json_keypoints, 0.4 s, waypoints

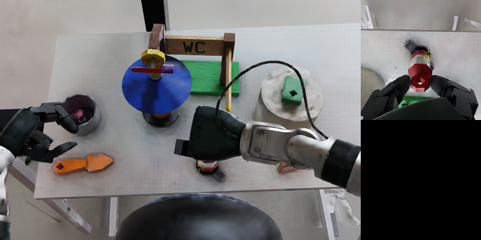R 281 -20 94, 26 2 -97, -6 100 0, 28, tips -14 68 131, -15 104 129, -50 44 61. L 291 218 119, 2 -96 -27, 100 2 0, 19, tips 26 73 120, 29 98 125, 53 42 46. Camera -8 5 766, 46 3 -89, 1 -100 -3
{"right": {"points": [249.4, -22.1, 210.2, 282.1, -44.3, 94.4, 279.3, 3.7, 94.4], "thumb": [-14.2, 67.6, 131.3], "index": [-14.8, 104.2, 128.7], "middle": [-50.0, 43.9, 61.3]}, "left": {"points": [288.8, 333.6, 152.0, 310.4, 218.6, 119.2, 271.2, 217.9, 119.0], "thumb": [25.5, 72.5, 120.3], "index": [29.1, 97.9, 125.3], "middle": [52.8, 41.5, 46.1]}}

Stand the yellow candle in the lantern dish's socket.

{"right": {"points": [248.3, -22.3, 201.7, 279.2, -30.5, 85.6, 277.9, -10.5, 85.6], "thumb": [-14.2, 68.1, 131.0], "index": [-14.9, 104.6, 128.8], "middle": [-50.0, 43.9, 61.2]}, "left": {"points": [288.6, 333.8, 152.1, 313.4, 218.8, 119.3, 268.1, 218.0, 119.2], "thumb": [25.4, 73.0, 120.1], "index": [29.0, 97.7, 125.2]}}
